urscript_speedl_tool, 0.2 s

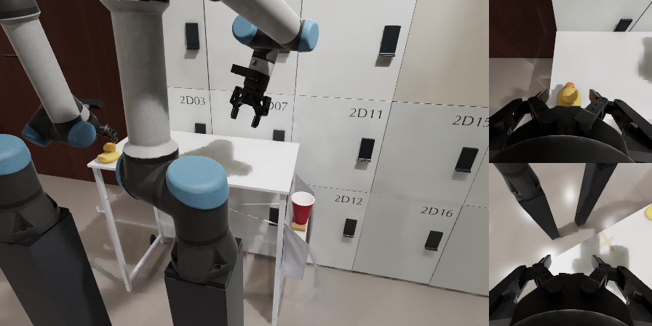R -5 350 911, -32 92 -25, -72 -6 69, 85. L -549 484 1072, 15 81 57, 97 0 -25, 85. Camera 576, 0 48 87, 100 1 0

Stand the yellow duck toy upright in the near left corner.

speedl(in_tool([0.000, 0.000, 0.000, 0.00, 0.00, 0.00]), a=5) # right
rq_move(0) # right
speedl(in_tool([0.022, 0.002, -0.042, 0.00, -0.12, 0.00]), a=5) # left
rq_move(0) # left
